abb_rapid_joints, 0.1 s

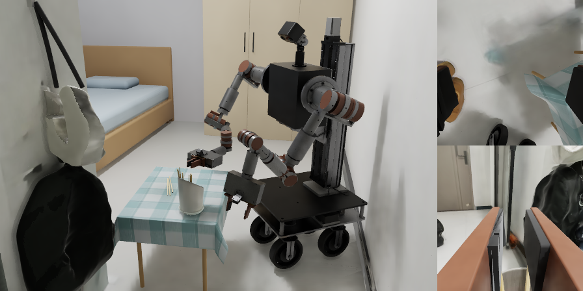R joints -54 96 32 -71 -61 34 85, 553 126 247, 82 57 5, 57 -82 3, 13. L joints -112 -104 78 -118 19 122 -30, 460 444 160, 24 0 -97, 60 -78 15, 72. Camera 988 1678 923, -32 -88 -34, -94 34 0
T_ROB_R: MoveAbsJ [-54.4,96.1,31.6,-71.4,-61.4,34.4,85.2], vmax, fine, tool0;
T_ROB_R: g_MoveTo 13.0;
T_ROB_L: MoveAbsJ [-112.5,-103.8,77.9,-118.0,19.3,121.6,-29.9], vmax, fine, tool0;
T_ROB_L: g_MoveTo 71.9;

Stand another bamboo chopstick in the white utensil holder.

T_ROB_R: MoveAbsJ [-58.7,91.4,31.3,-85.9,-52.4,44.1,77.1], vmax, fine, tool0;
T_ROB_R: g_MoveTo 12.0;
